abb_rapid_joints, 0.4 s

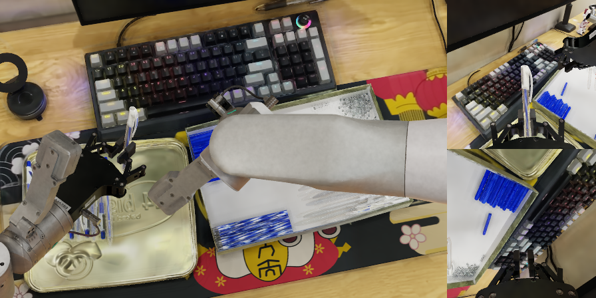R joints 91 26 -105 -99 -13 41 64, 488 -47 119, 48 -2 -88, 68 64 35, 11. L joints -62 67 99 -112 -71 -8 6, 456 111 132, 68 -65 -34, -67 -74 6, 8. Camera 108 18 1075, 33 -4 -94, -13 -99 0
T_ROB_R: MoveAbsJ [91.3,25.6,-105.0,-99.4,-12.9,41.0,64.2], vmax, fine, tool0;
T_ROB_R: g_MoveTo 11.0;
T_ROB_L: MoveAbsJ [-62.1,67.2,98.9,-112.4,-71.0,-8.0,6.1], vmax, fine, tool0;
T_ROB_L: g_MoveTo 8.2;

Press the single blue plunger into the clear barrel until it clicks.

T_ROB_R: MoveAbsJ [89.2,26.8,-103.8,-87.4,0.7,35.6,65.6], vmax, fine, tool0;
T_ROB_R: g_MoveTo 12.3;
T_ROB_L: g_MoveTo 0.0;
